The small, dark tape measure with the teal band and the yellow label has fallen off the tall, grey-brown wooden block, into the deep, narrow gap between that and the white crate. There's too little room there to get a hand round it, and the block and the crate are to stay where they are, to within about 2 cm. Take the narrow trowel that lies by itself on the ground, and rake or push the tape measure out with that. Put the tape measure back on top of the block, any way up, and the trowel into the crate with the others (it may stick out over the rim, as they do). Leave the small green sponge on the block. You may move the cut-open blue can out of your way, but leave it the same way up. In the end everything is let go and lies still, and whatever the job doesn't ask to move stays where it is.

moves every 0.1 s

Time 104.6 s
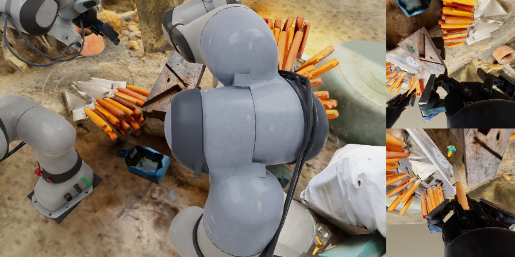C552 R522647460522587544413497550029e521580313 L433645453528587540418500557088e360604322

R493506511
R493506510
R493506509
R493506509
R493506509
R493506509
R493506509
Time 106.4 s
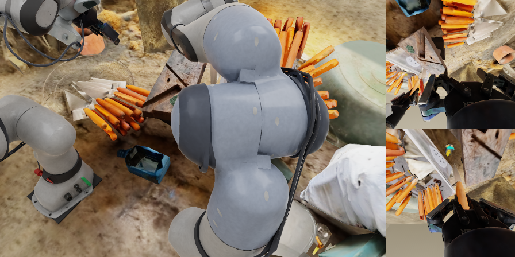C552 R520649462522587544413498549029e524581317 L433645453528587540418500557088e360604322

R498537503497501500490
R497545503496500500490
R497545503496500500490
R497541502497500499490
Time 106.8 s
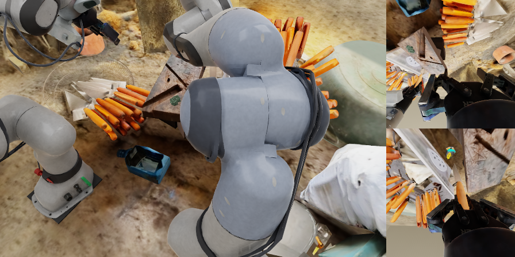C552 R520661464523589540413501550029e526584322 L433645453528587540418500557088e360604322

R496537502497500499490
R496534502
R494524492497500498490
R493514482497500497490
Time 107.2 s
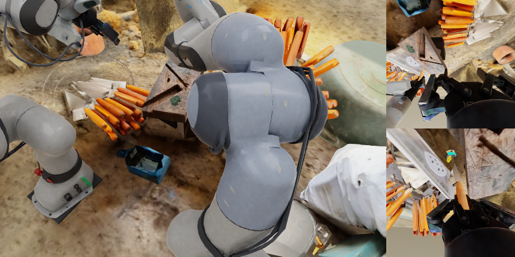C552 R518671464525590536413504550029e528586326 L433645453528587540418500557088e360604322

R493506473496500495490
R493502466496500494490
R497499469497500494490
R498497468497501494490
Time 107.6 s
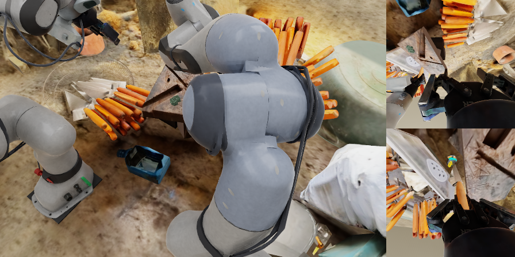C552 R515673459527590533413508549029e526585325 L433645453528587540418500557088e360604322

R500497467497501494490
R500499466496501495490
R501499470497501496490
R501500471497501496490
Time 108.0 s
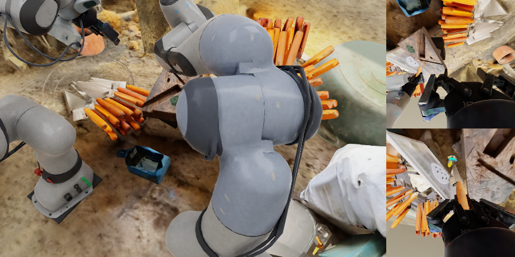C552 R515672455530590531414512549029e524584323 L433645453528587540418500557088e360604322

R501500472497501497490
R500501472497501497490
R500501472497501497490
R500501472497501497490
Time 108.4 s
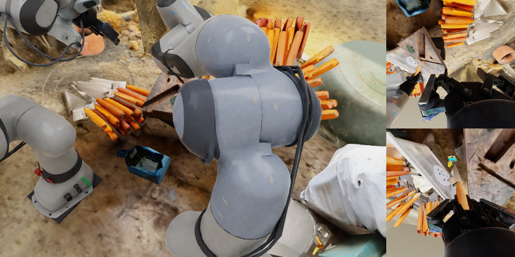C552 R514673453532590530414515549029e523583321 L433645453528587540418500557088e360604322

R500501472497501497490
R500500474497501498490
R501500477498501498490
R502500479
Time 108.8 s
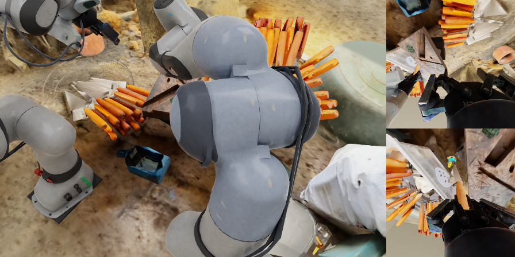C552 R514673451534590529414516548029e522583320 L433645453528587540418500557088e360604322

R502500481
R502500481
R502500482
R502500482
R502500482
R502500482
R502500482
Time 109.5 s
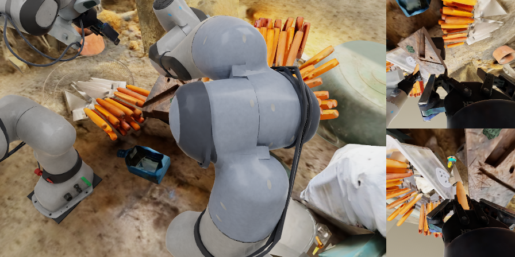C552 R514673450534589529414517548029e522582319 L433645453528587540418500557088e360604322

R502500483
R502499487
R503499492
R503499498
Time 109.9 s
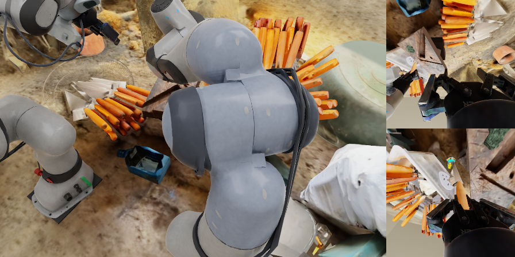C552 R514673445535589528415518549029e520581316 L433645453528587540418500557088e360604322

R502500501
R502501503
R501501504
R501501504
R501501504
R501501504
R501501504
